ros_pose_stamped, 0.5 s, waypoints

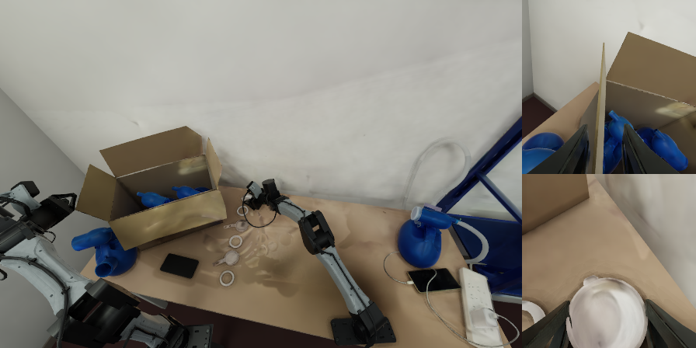R 586 83 15, 44 77 -47, 86 -51 -2, 62. L 322 613 404, 92 17 -36, 31 -86 40, 29. Camera -69 9 880, 69 0 -72, -4 -100 -3
right_pose: {position: {x: 0.5864, y: 0.0826, z: 0.0150}, orientation: {x: -0.747, y: -0.420, z: -0.444, w: 0.264}}
right_gripper: {position: 0.0618}
left_pose: {position: {x: 0.3216, y: 0.6127, z: 0.4041}, orientation: {x: 0.785, y: 0.253, z: 0.561, w: 0.074}}
left_gripper: {position: 0.0295}

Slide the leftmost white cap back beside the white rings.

right_pose: {position: {x: 0.5796, y: 0.0806, z: 0.0177}, orientation: {x: -0.726, y: -0.445, z: -0.441, w: 0.285}}
right_gripper: {position: 0.0507}
left_pose: {position: {x: 0.3216, y: 0.6128, z: 0.4041}, orientation: {x: 0.785, y: 0.253, z: 0.560, w: 0.074}}
left_gripper: {position: 0.0301}
